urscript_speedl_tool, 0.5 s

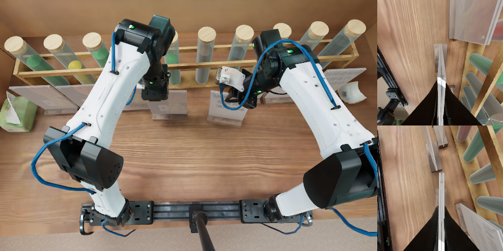R 126 592 279, -48 88 4, 19 6 98, 6. L -86 572 280, 3 100 -1, 0 1 100, 6. Camera 786, 0 95 31, 100 0 0

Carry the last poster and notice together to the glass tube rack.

speedl(in_tool([0.026, 0.021, 0.015, 0.13, 0.01, -0.20]), a=5) # right
rq_move(255) # right
speedl(in_tool([-0.002, 0.009, 0.001, -0.01, 0.01, -0.03]), a=5) # left
rq_move(255) # left
